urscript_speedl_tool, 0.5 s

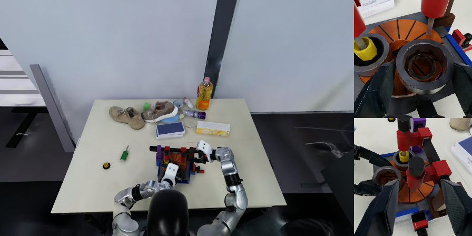R 96 781 443, -83 50 25, 28 -2 96, 44. L 25 865 402, 36 48 80, 92 -1 -40, 56. Camera 987, 2 75 66, 100 -3 0

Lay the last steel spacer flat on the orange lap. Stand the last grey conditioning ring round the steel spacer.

speedl(in_tool([0.000, 0.000, -0.001, 0.00, 0.00, 0.00]), a=5) # right
rq_move(123) # right
speedl(in_tool([0.000, 0.000, 0.006, 0.00, 0.00, 0.00]), a=5) # left
rq_move(212) # left
